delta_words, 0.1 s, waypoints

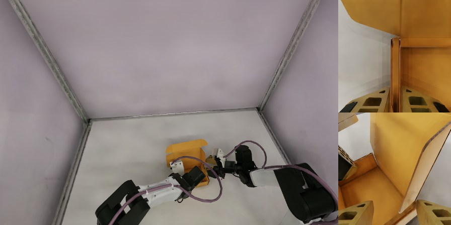R 155 805 393, -88 37 30, 36 12 93, 41. L 13 849 340, -12 83 55, 98 0 21, 7. Camera 884, -2 73 68, 100 3 0

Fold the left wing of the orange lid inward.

R right 0 ccw 1 tipleft 1 close 1 L left 1 near 1 cw 1 close 1
